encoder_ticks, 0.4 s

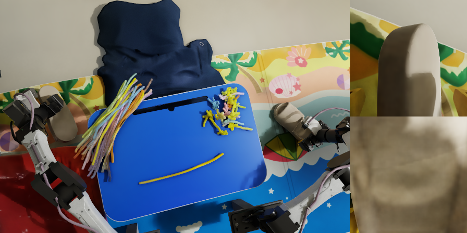R joints -63 169 119 -44 -6 -96, 234 -638 -213, 8 11 -99, 54 -84 -5, 94. L joints 30 182 146 -25 27 1, 578 476 -178, 60 -17 -78, 24 -89 38, 86. Camera 331 137 952, 9 -15 -99, -19 -97 13
1334,3974,3406,1553,1978,959,94,2388,4123,3708,1766,2354,2057,86

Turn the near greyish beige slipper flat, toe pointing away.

1334,3974,3406,1553,1978,959,90,2386,4120,3702,1769,2355,2060,81
